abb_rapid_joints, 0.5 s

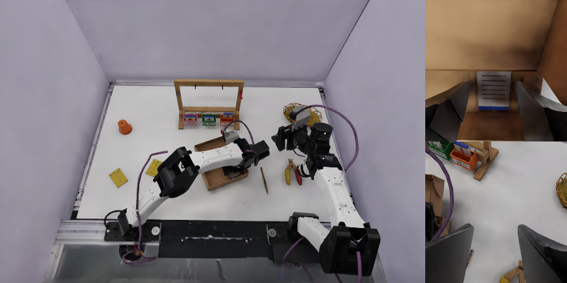R joints -4 61 41 -8 -27 -14, 330 -253 201, 81 40 -42, 44 -90 0, 56. L joints -63 135 111 -63 -30 -83, 268 -75 30, 45 20 -87, 38 -93 -2, 63. Camera -149 10 974, 50 0 -87, 1 -100 1
T_ROB_R: MoveAbsJ [-4.0,60.6,41.4,-8.0,-27.0,-14.4], vmax, fine, tool0;
T_ROB_R: g_MoveTo 56.1;
T_ROB_L: MoveAbsJ [-62.8,135.1,110.9,-62.7,-29.8,-82.6], vmax, fine, tool0;
T_ROB_L: g_MoveTo 62.8;

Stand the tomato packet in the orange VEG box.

T_ROB_R: g_MoveTo 57.0;
T_ROB_L: MoveAbsJ [-62.8,134.2,109.3,-61.1,-29.5,-82.5], vmax, fine, tool0;
T_ROB_L: g_MoveTo 62.4;
